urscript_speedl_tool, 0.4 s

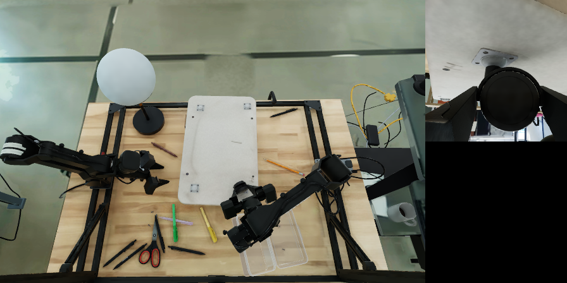R 91 888 242, -24 64 73, -94 5 -35, 49. L -217 991 335, 78 62 10, -39 35 85, 80. Camera 1023, -1 90 44, 100 1 0

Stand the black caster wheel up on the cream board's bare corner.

speedl(in_tool([0.002, 0.002, -0.003, 0.01, -0.01, 0.00]), a=5) # right
rq_move(51) # right
speedl(in_tool([0.000, 0.000, 0.000, 0.00, 0.00, 0.00]), a=5) # left
rq_move(0) # left
